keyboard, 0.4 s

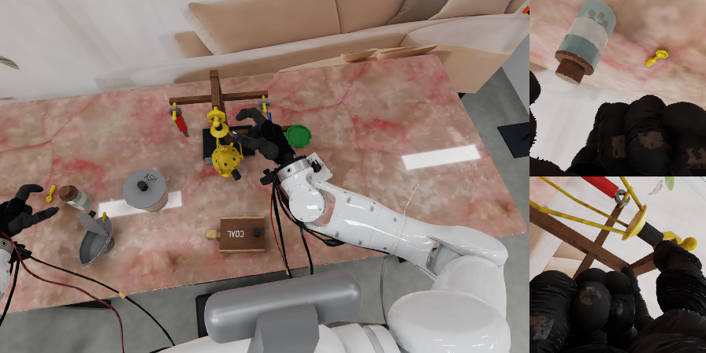R -66 637 415, -95 -25 16, -16 -3 -99, 35, tips 7 -122 201, 6 -171 200, 8 -122 130, 21 -121 123, 31 -118 111. L -597 805 275, 59 58 56, -71 4 70, 67, tips -30 102 193, -25 188 197, -1 122 125, 9 123 120, 18 125 100. Camera 914, 0 91 41, 100 0 0

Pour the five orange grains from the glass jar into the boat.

R> z2 L> d3 f34 w5 i2 q5 l5 z2
